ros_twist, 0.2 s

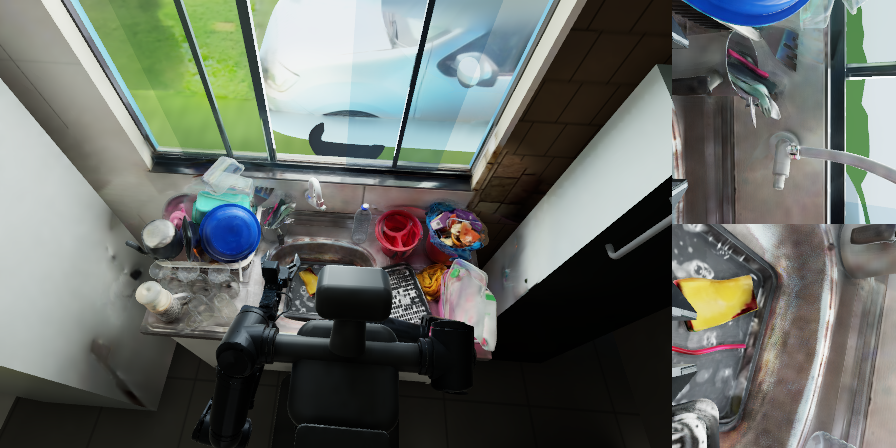R 311 64 128, 74 16 -65, 27 -96 7, 34. L 381 228 258, 98 -3 -21, -3 -100 0, 91. Camera -182 21 1385, 53 2 -85, 7 -100 1

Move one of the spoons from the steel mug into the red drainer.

right_twist: {linear: {x: 0.026, y: -0.008, z: 0.104}, angular: {x: -0.19, y: -0.17, z: 0.35}}
right_gripper: {position: 0.035}
left_twist: {linear: {x: 0.045, y: 0.019, z: -0.062}, angular: {x: -0.03, y: -0.05, z: 0.28}}
left_gripper: {position: 0.078}
